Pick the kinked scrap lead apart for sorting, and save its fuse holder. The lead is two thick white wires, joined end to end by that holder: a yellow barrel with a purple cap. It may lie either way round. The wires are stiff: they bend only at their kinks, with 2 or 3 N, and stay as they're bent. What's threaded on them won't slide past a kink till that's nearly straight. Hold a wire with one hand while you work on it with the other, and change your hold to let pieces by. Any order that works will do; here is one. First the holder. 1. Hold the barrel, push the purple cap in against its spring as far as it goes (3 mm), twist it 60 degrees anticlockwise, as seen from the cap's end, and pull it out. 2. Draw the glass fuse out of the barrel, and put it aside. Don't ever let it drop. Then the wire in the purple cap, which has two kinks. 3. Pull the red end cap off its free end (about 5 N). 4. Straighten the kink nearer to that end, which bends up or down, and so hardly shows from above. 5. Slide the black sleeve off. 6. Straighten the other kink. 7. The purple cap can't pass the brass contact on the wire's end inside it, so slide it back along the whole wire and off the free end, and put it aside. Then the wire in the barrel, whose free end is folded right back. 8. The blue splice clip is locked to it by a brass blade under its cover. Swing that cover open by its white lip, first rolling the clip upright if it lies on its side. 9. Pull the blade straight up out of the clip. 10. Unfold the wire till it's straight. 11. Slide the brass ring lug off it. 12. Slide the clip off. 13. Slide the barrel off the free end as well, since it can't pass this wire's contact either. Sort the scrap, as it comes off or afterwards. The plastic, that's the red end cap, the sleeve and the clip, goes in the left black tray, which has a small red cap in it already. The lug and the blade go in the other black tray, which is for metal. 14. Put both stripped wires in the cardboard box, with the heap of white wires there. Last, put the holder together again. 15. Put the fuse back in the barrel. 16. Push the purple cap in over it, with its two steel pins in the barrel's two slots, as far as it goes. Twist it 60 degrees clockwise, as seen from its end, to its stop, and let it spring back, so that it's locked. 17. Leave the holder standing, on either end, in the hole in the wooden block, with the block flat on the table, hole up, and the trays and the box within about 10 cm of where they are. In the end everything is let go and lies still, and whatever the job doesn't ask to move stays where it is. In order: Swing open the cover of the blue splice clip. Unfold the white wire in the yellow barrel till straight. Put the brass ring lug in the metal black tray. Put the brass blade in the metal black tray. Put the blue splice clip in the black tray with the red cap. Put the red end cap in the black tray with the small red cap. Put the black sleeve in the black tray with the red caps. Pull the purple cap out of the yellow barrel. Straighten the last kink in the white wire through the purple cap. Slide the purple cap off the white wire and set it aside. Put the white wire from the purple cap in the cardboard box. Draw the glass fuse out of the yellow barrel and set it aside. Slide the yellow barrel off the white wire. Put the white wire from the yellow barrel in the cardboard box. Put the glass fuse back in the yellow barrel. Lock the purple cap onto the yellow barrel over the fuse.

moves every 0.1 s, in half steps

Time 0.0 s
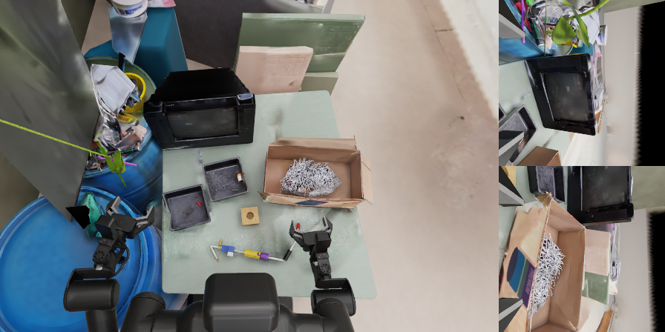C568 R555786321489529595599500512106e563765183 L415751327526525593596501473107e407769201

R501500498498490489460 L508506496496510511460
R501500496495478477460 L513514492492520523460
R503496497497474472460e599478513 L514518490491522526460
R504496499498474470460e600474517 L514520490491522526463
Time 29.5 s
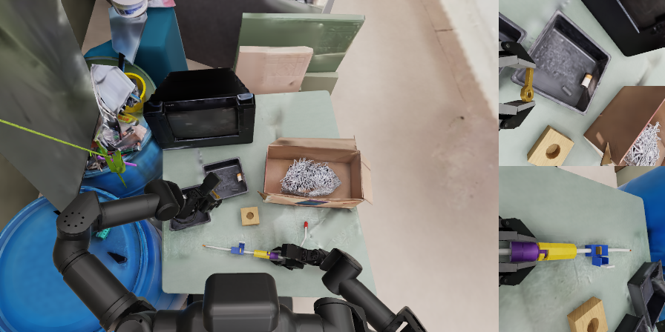C568 R527826288430571511516500599026e610753217 L472806346537583541572502430044e389714289

L525492563509472486490
L522494565510474489490
L522494565512476489490
L520496564511476491490
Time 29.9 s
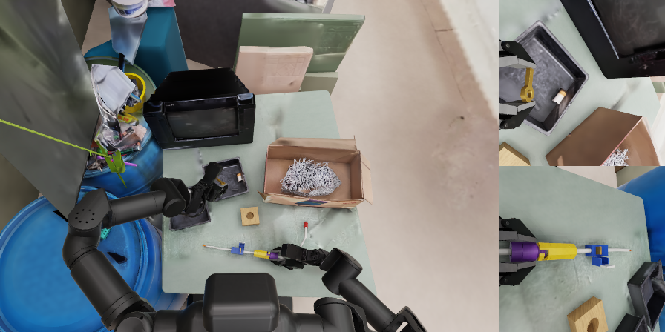C568 R527826288430571511516500599026e610753217 L476804359535576554583501445044e394718292

L520500564511476491490
L518518557509478492490
L515536548506482494490
L509552524503490497490
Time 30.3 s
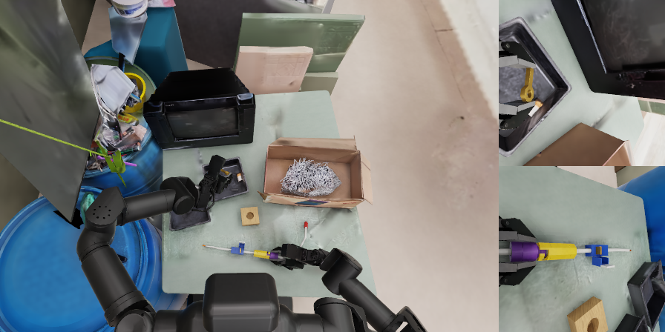C568 R527826288430571511516500599026e610753217 L480808370531571564590500457044e400725295

L501552509
L497546501
L498528499
L498522499
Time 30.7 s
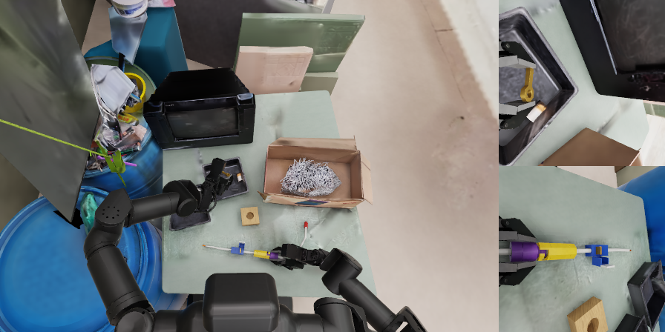C568 R527826288430571511516500599026e610753217 L480815371531571564590500457044e403729296

L500522500
L498524499
L498520499
L497518501
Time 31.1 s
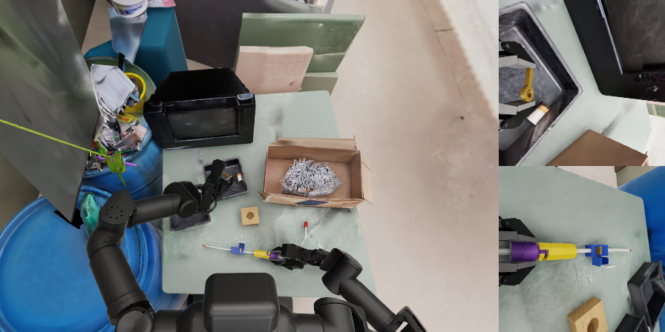C568 R527826288430571511516500599026e610753217 L480819371531571564590500457044e404731296

L500516500
L500516500
L500516500
L498514499
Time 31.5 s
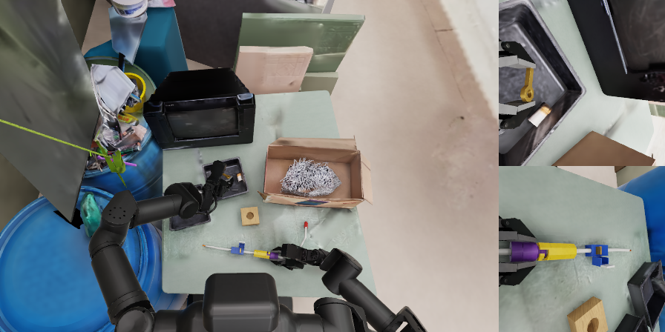C568 R527826288430571511516500599026e610753217 L480821371530571564590500457044e405733296

L498508499
hold
hold
hold
L500502500500498500514
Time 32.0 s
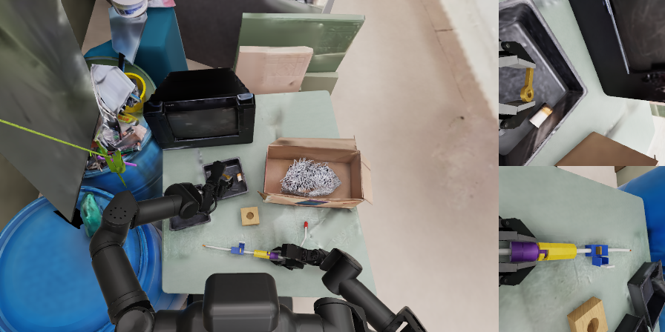C568 R527826288430571511516500599026e610753217 L480822371530571564591500458044e406733296

L500500500500498500512
L498500499500500500511
hold
hold
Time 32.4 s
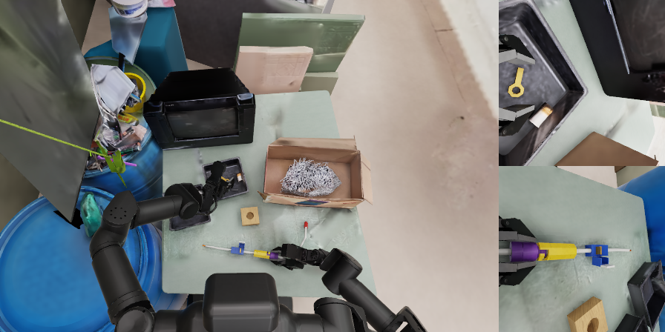C568 R527826288430571511516500599026e610753217 L480822371530571564591500458055e406733296

hold
hold
L500472500
L500444500
L501424503
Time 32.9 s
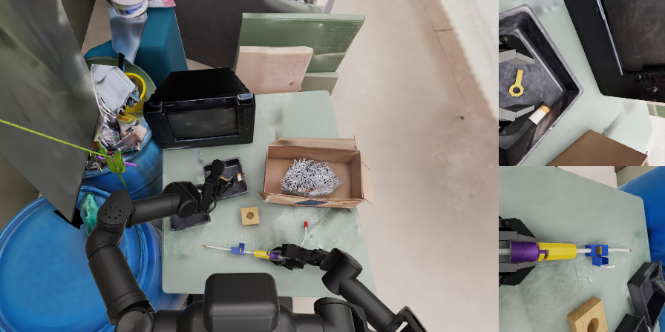C568 R527826288430571511516500599026e610753217 L479816370530571564591500458055e403729296

L504422501
L506436481497502501500
L509448461495506502500
L513470443490508503500
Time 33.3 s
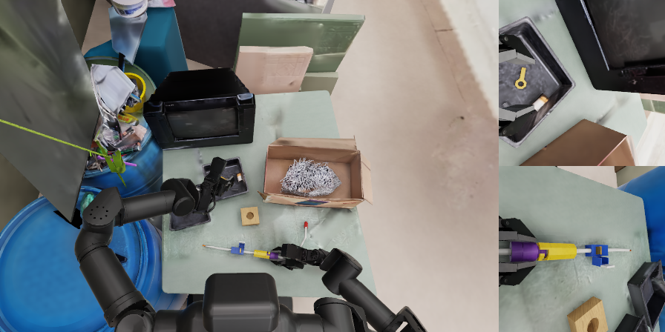C568 R527826288430571511516500599026e610753217 L480805364530573561590500456055e399723295

L513488437490508505500
L515498431489508507500
L511502430487508506500
L511502430485506506500
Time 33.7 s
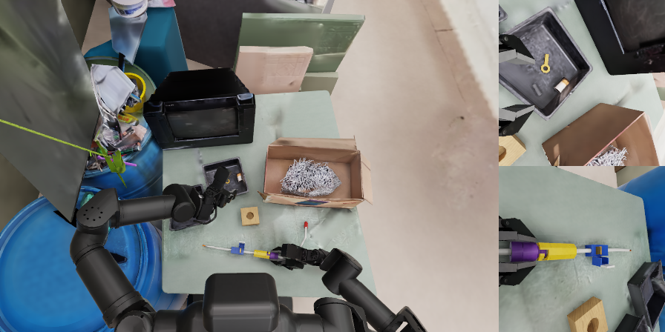C568 R527826288430571511516500599026e610753217 L483804350530580553587500451055e397720294

L511502432485502507500
L513502431485500507500
L518502430485500506500
L520502431484498505500
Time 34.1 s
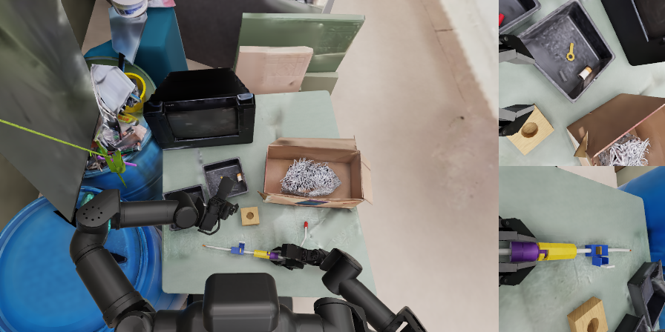C568 R527826288430571511516500599026e610753217 L485805336525587544588499452055e397720294

L520502431481494506500
L521502431481492506500
L524502430481490506500
L522504429479488506500
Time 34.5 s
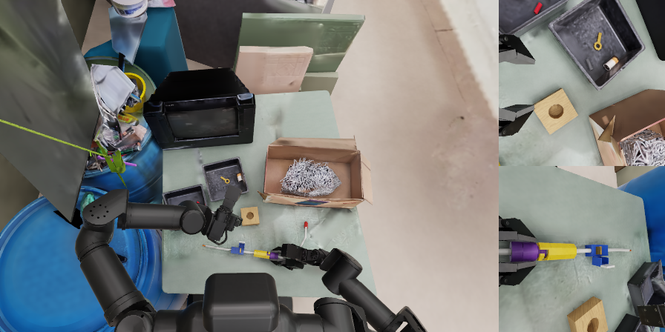C568 R527826288430571511516500599026e610753217 L488806322517593532591498459055e401722296

L522504429477486505500
L521502431477484507500
L524502430478484507500
L524502430478484507500
